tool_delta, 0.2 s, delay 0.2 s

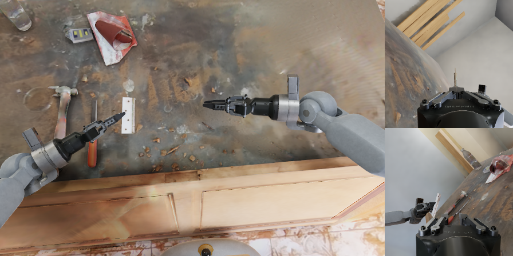R 42 813 398, -98 14 13, 19 72 67, 22. L -193 810 364, 82 0 57, 31 -83 -46, 2. Camera 973, 0 93 37, 100 0 0

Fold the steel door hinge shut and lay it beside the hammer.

R489506499489489493499 L511477452518495500498
